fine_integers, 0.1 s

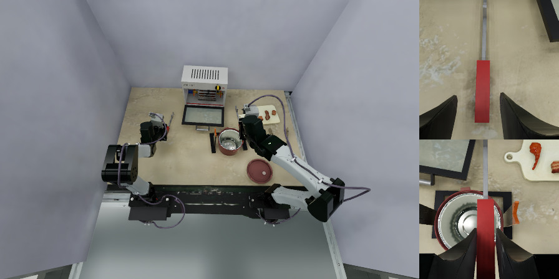R 302 -150 233, 84 12 -52, 14 -99 0, 18. L 384 282 62, 87 -17 -47, -20 -98 -1, 47. Camera -156 20 979, 47 -1 -88, 1 -100 2
30211,-15048,23322,-26789,-1803,-14956,1811,38434,28246,6208,26080,-2684,15628,4708

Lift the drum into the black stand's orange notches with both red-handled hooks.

30203,-15033,23303,-26783,-1818,-14934,0,39041,27852,4919,26025,-2610,15653,4722
